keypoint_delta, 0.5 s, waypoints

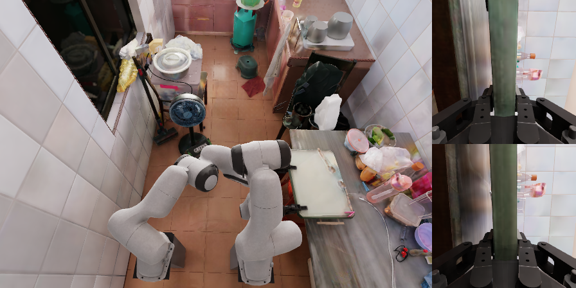R 477 1188 314, 100 1 5, 1 -100 0, 25. L 466 1194 547, 99 1 -11, 1 -100 2, 25. Camera 1259, 1 86 51, 100 -2 0

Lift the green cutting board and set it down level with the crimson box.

R499549497500474493500524493 L506548493499525493500475494
